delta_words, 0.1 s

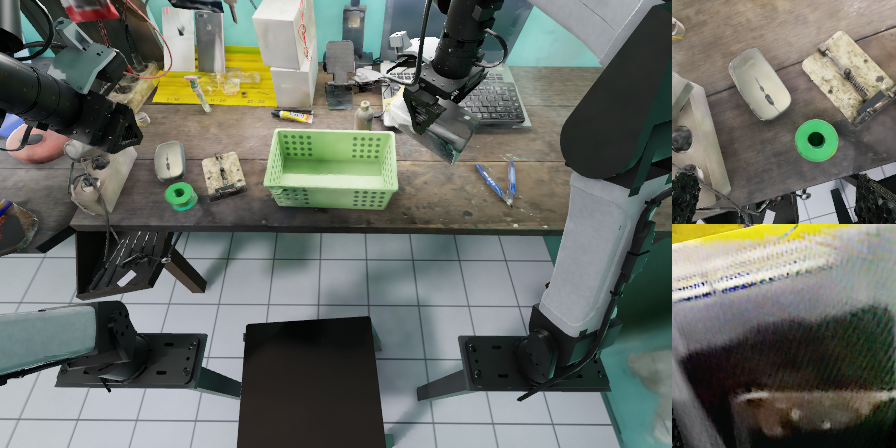R 169 380 449, -2 100 2, 72 0 70, 86. L -339 347 380, 4 86 51, 93 15 -34, 76. Camera 551, 0 86 52, 100 0 0

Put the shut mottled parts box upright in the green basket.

R left 34 up 7 near 4 tipaway 3 ccw 9 tipleft 1 close 41 L right 5 down 21 near 3 tipnear 6 cw 5 tipleft 3
